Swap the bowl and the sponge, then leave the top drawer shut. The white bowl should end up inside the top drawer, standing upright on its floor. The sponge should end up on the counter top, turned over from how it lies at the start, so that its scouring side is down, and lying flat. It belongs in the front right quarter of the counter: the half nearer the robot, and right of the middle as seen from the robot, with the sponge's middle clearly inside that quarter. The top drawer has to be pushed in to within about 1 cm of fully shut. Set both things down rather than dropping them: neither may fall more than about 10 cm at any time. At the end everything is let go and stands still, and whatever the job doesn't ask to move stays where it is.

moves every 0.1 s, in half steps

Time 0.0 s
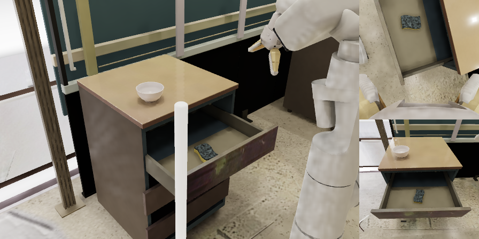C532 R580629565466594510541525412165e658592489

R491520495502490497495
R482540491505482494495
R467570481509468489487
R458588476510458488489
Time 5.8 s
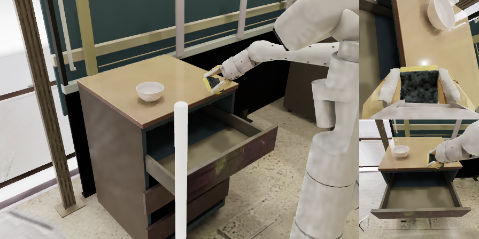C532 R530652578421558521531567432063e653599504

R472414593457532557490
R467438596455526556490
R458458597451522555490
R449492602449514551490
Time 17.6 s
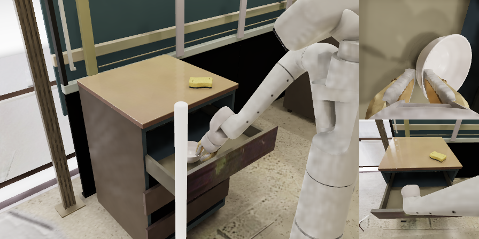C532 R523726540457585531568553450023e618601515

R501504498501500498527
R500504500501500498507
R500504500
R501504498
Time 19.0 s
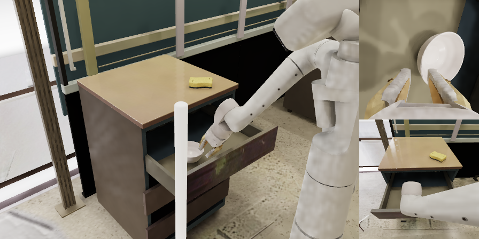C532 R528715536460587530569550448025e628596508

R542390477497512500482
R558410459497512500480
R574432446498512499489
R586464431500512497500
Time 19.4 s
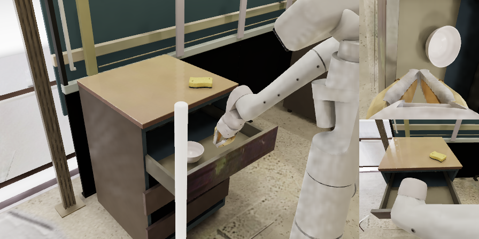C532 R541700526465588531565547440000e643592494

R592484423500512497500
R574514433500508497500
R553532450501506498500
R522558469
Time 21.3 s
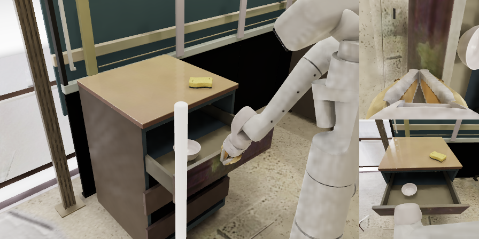C532 R544717521467588533562547437000e636593498

R441500568503502505500
R437500570506500505500
R434500573506500505500
R434500573505502507500
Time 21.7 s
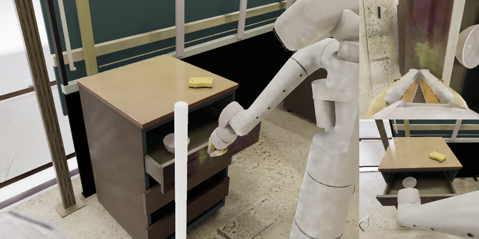C532 R532717535464586537560552439000e627596507

R436500574505502507500
R437500572506500505500
R438500571506500505500
R439500569505502507500
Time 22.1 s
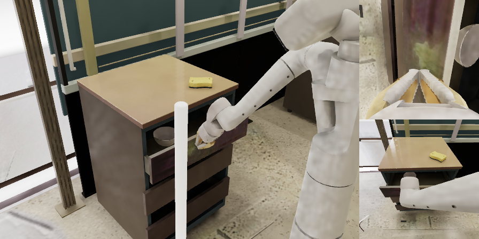C532 R519717549460582540558557441000e619600515

R448500558
R457500550503500502500
R468502536
R476502527
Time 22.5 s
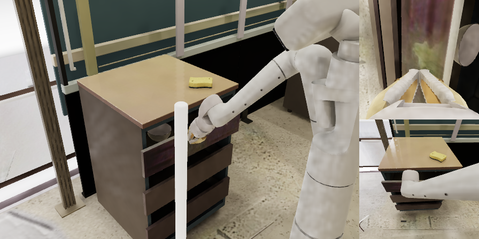C532 R511717558459581542557559442000e613603519

R486500517
R490498512
R494498508
R498498506
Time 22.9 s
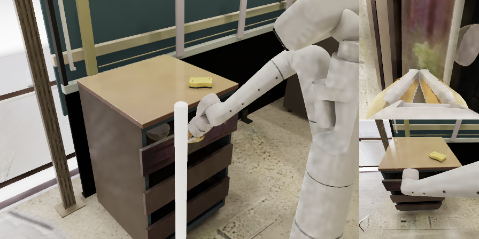C532 R510717559459581542557559442000e612604520

R499498504
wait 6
R509496492500502500514
R518492481500500500506
R536478462500500500517
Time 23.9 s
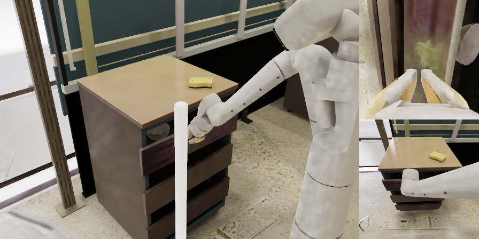C532 R512716557459581542557558442009e614603518

R550466450500500500513
R555454447502500501540
R560448448502500501533
R548454459500500500537
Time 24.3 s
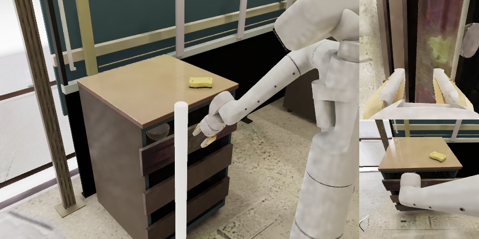C532 R523708548459581542556558442054e625597510

R537462470500500500521
R519482482500500500510
R509494495
R504502495
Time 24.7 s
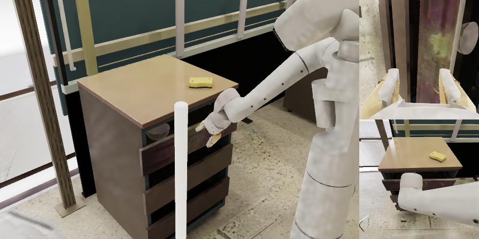C532 R526704545459581542556559442070e631595506

R502502497
R502502497
R502502497
R502502497
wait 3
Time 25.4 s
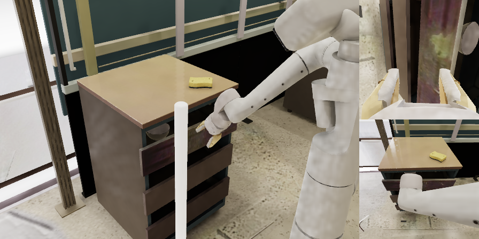C532 R526704545459581542556558442070e631595506

hold
hold
hold
hold
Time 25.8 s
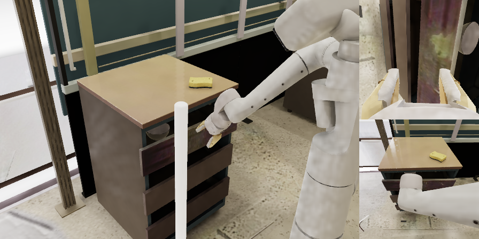C532 R526704544459581542556558442070e631595506

hold
hold
hold
hold
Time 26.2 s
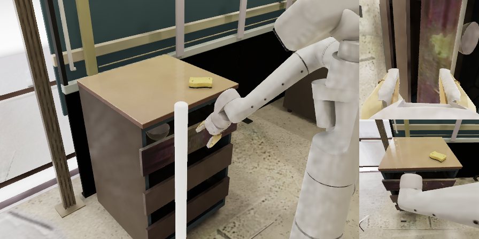C532 R526704544459581542556558442070e631595506

done
